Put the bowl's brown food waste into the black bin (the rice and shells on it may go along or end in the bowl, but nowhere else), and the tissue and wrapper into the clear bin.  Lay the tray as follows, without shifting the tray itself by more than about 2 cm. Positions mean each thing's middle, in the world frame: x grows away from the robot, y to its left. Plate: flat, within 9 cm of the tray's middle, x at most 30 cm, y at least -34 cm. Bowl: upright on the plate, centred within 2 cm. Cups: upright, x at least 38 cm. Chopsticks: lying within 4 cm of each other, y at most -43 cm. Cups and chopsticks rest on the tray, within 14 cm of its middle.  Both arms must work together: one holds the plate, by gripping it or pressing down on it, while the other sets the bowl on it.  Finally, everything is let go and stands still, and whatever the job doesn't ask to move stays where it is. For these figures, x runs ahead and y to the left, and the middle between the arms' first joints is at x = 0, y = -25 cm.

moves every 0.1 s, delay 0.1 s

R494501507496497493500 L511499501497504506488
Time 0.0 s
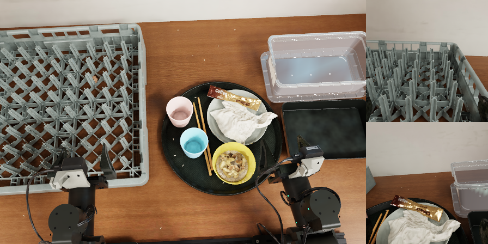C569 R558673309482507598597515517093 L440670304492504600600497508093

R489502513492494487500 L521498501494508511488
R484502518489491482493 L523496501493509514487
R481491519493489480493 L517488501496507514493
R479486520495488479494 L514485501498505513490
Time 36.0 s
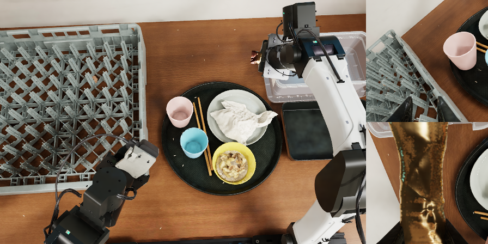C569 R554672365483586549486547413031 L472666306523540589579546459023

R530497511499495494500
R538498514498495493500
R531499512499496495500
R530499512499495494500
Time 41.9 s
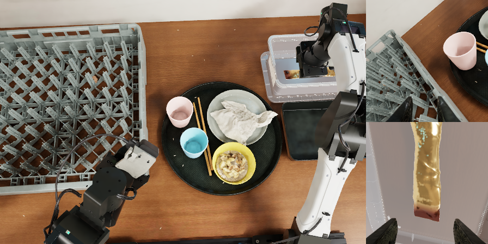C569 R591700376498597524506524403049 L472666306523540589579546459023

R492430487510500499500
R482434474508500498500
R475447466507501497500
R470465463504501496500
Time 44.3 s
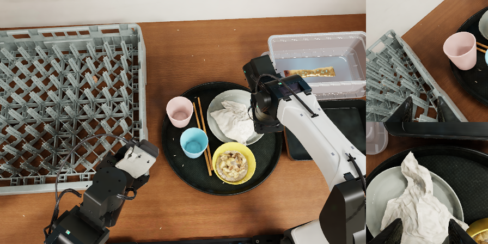C569 R555690329518596521509520402041 L472666306523540589579546459023

R500508497
R500506498
R499504499
R500504498
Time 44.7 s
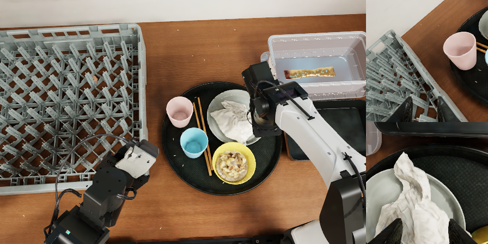C569 R555695329518596522508521402041 L472666306523540589579546459023

R499504498
R499506498
R499506498
R499503499
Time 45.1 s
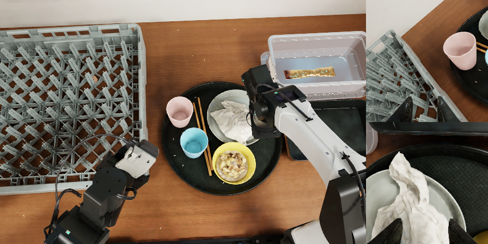C569 R555697329518596523508521403041 L472666306523540589579546459023

hold
hold
hold
R500509502501498499495
R501516505501497500495
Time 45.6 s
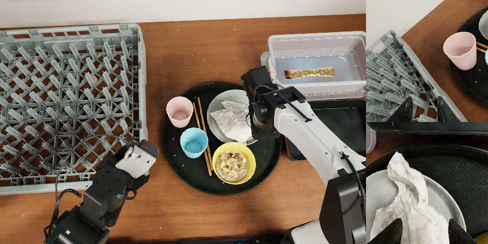C569 R555698329518596523507522403039 L472666306523540589579546459023

R502520504499496499500
R503519502497496499500
R504515501498497499500
R504512501
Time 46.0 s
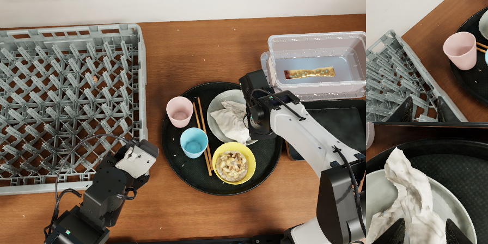C569 R554704331517595525510524403036 L472666306523540589579546459023

R504511501
R505511501
R505511501
R505510500
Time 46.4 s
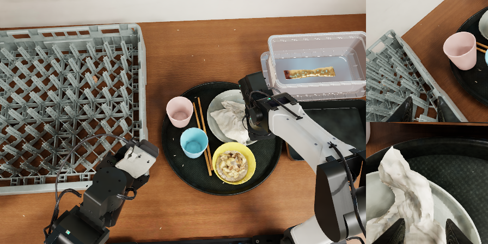C569 R555707331517595525511524403036 L472666306523540589579546459023

R504508500
R504505499
R504503500
R503502500
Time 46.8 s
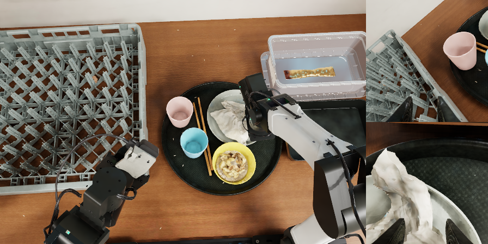C569 R555709332518595525511523403036 L472666306523540589579546459023

R503502500
R503502500
R503502500
R503501500
R503502499
R501501499
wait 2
R501501499499499501494
R501501499499499501494
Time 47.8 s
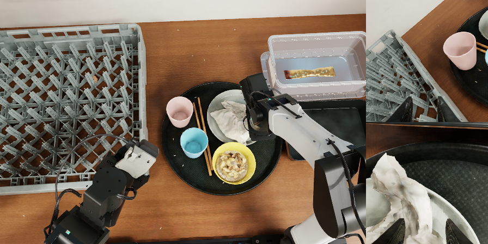C569 R556709332518595525511523403036 L472666306523540589579546459023

R501501499499500501488
R500501499499500501488
R499501500499500501488
R499501499499500501489
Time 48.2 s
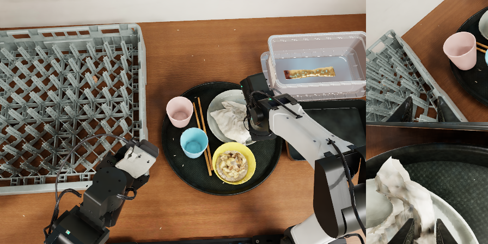C569 R556709332518595525511523403018 L472666306523540589579546459023

R499500500499500501491
R499500500499500501493
R499500500499500501494
R499500500500500501495
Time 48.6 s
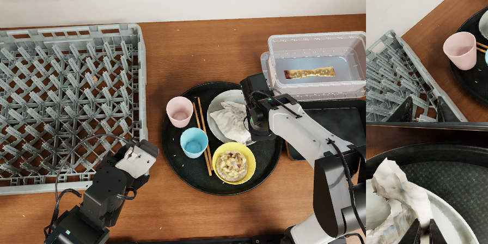C569 R556709332518595525511523403008 L472666306523540589579546459023

R499500500500500501495
R500500500499500501495
R500500499499500501495
R499500500499500501504
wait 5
R498490506503500502500
R497480512506500503500
R501465517506500502500
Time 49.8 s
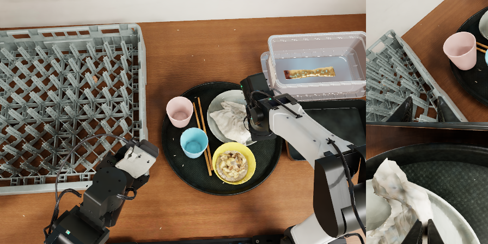C569 R556709332517595524511523403006 L472666306523540589579546459023

R505450521506499501500
R504433519507499501500
R501422513508499501500
R505416515509496501500
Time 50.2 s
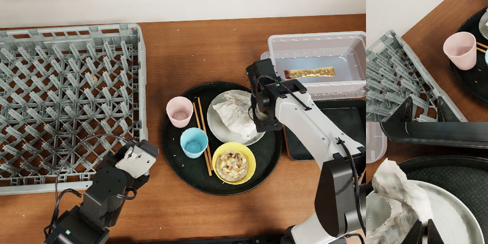C569 R558698334518596521511520403006 L472666306523540589579546459023

R512416520511494500500
R522437526510491498500
R527456528509488496500
R530470527507486494500
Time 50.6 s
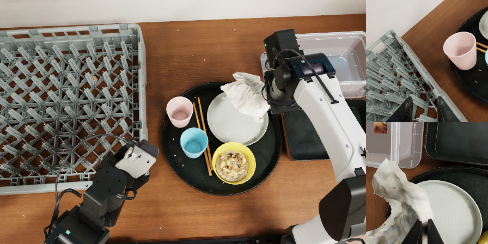C569 R563677340517594528514526404006 L472666306523540589579546459023

R520481519504488495500
R520488521503487495500
R523490527504486494500
R531489533505485493500
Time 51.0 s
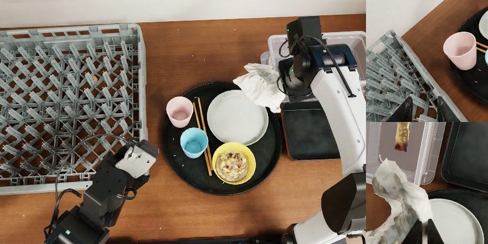C569 R571673347518593532525527407006 L472666306523540589579546459023

R523489525504488494500
R522489524504487494500
R523488528505486494500
R530487533506485494500
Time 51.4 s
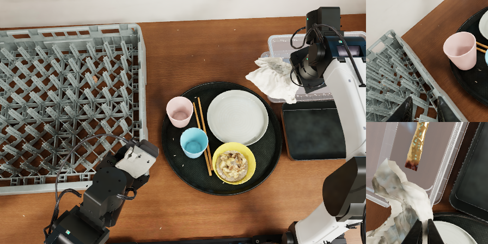C569 R580672354519591536536527411006 L472666306523540589579546459023

R523489525505487495500
R521489525505486494500
R523487528505485494500
R529486534506485493500
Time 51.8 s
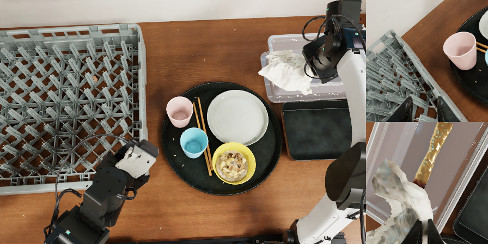C569 R589672362519590540547528416006 L472666306523540589579546459023

R523489526505488494500
R521489525505487494500
R523487528506486494500
R529486534507485493500
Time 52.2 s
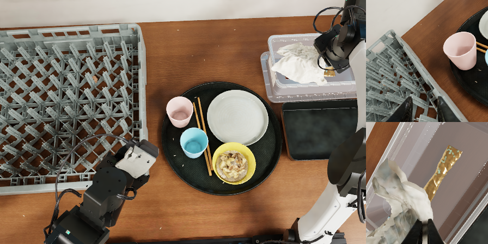C569 R598672370519588544557527422006 L472666306523540589579546459023

R523488526505488494500
R520496525504487494500
R520501527504487494500
R524506530505486494500
